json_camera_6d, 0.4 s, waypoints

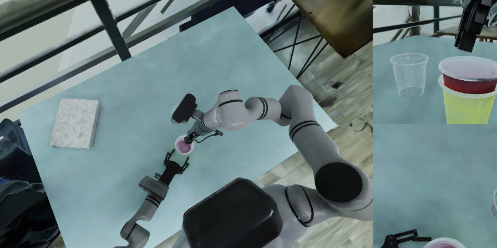R 10 44 747, -30 25 92, 48 -80 37, 24. L -29 137 821, 46 -69 56, 87 47 -13, 64. Camera 855, 0 -28 -96
{"right": {"position": [0.010, 0.044, 0.747], "rotation": [-0.827, -0.551, -0.115, 0.479, -0.796, 0.370], "gripper": 0.024}, "left": {"position": [-0.029, 0.137, 0.821], "rotation": [0.168, -0.549, -0.819, 0.874, 0.467, -0.134], "gripper": 0.064}}

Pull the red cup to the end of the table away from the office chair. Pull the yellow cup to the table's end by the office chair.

{"right": {"position": [0.010, 0.051, 0.770], "rotation": [-0.826, -0.552, -0.113, 0.480, -0.794, 0.372], "gripper": 0.024}, "left": {"position": [-0.015, 0.115, 0.829], "rotation": [0.164, -0.548, -0.820, 0.874, 0.465, -0.136], "gripper": 0.064}}
